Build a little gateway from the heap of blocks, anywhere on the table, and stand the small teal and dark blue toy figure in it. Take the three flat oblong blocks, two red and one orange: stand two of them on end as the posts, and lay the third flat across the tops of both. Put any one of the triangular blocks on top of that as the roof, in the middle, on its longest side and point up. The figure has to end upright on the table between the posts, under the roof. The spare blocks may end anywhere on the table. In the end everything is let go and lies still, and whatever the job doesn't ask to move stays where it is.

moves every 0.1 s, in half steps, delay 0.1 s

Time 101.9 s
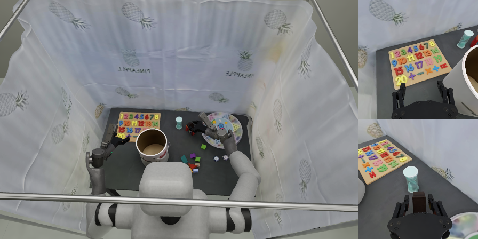C558 R517814437431544558564500577043e579751328 L414789402523558578596501472073e404777276

R508488495
R509482491
R523464486500500500507
R535450483500500500507
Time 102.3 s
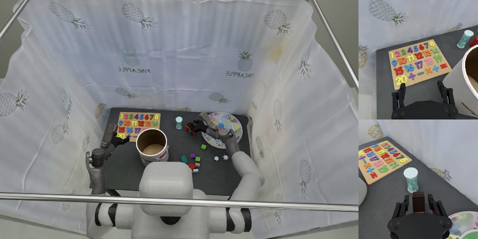C558 R519811436431544558564500577045e583749326 L414789402523558578596501472073e404777276

R551440492
R560436495
R577428506
R587424511
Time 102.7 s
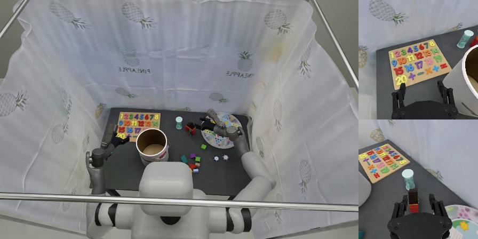C558 R530799434431544557564501577050e593744322 L414789402523558578596501472073e404777276

R555452511
R521482508
R498502500
Re496510498
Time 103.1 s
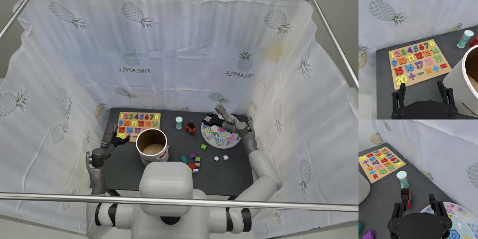C558 R539791435431544558565500576050e597740321 L414789402523558578596501472073e404777276

hold
hold
hold
hold
